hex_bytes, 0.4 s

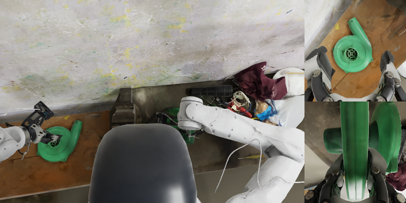R 127 1021 326, 2 98 18, 11 -18 98, 32. L -425 994 295, 32 84 44, 77 4 -64, 90. Camera 1208, -1 92 39, 100 1 0

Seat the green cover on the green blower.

7F38067A5A3F72B8CAFFF60C77F93685B80D760404
